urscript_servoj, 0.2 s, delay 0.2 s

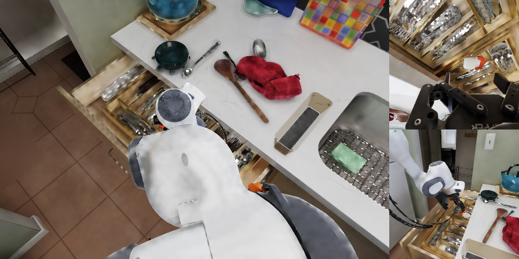R joints -3 12 -13 -136 1 175 7, 589 -185 211, 40 -18 -90, 40 91 0, 88. Camera 167 -13 952, 43 -24 -87, -51 -86 -2
servoj([-0.0555, 0.2128, -0.2323, -2.3729, 0.0166, 3.0541, 0.1264])
rq_move(1)

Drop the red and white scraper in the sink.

servoj([-0.3236, 0.4472, 0.0828, -2.2046, 0.0923, 3.1914, -0.1254])
